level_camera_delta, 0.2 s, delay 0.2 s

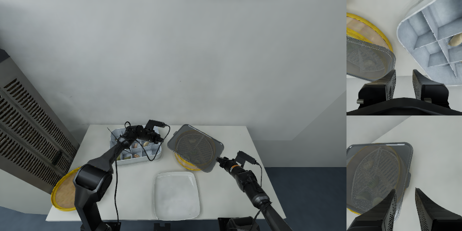R 297 740 369, 0 72 69, 88 33 -35, 27. L -67 743 501, 40 84 38, -88 23 42, 28. Camera 897, 2 73 68, 100 -3 0

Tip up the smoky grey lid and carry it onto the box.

R499511519492509505499 L543503542500507492499
